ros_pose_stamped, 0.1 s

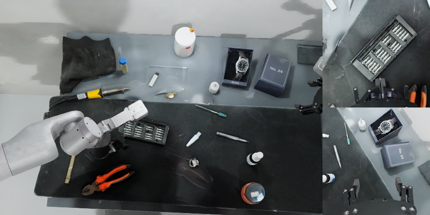R 460 -391 202, 29 50 -82, 86 -50 0, 71. L 359 119 54, 21 -28 -94, -81 -59 -1, 2. Camera 142 -10 1208, 26 1 -97, 4 -100 0
right_pose: {position: {x: 0.4598, y: -0.3906, z: 0.2022}, orientation: {x: -0.826, y: -0.476, z: -0.263, w: 0.149}}
right_gripper: {position: 0.0706}
left_pose: {position: {x: 0.3589, y: 0.1192, z: 0.0543}, orientation: {x: 0.878, y: -0.446, z: 0.159, w: 0.077}}
left_gripper: {position: 0.0019}

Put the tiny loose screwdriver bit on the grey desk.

right_pose: {position: {x: 0.4600, y: -0.3907, z: 0.2023}, orientation: {x: -0.826, y: -0.476, z: -0.263, w: 0.150}}
left_pose: {position: {x: 0.3881, y: 0.1063, z: 0.0565}, orientation: {x: 0.898, y: -0.403, z: 0.162, w: 0.069}}
left_gripper: {position: 0.0000}
